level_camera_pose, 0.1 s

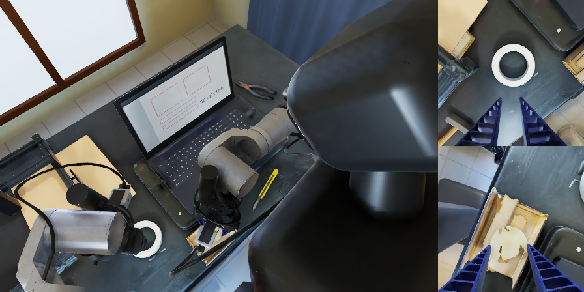R -17 810 192, -13 95 -29, -92 -1 38, 56. L -222 732 140, 1 99 17, 100 0 -7, 29. Camera 845, 0 87 50, 100 0 0
R496702298487595471408499538056 L444683285501599517600500493029

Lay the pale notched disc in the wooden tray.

R496705298488595471408500539021 L444683285501599517600500493030
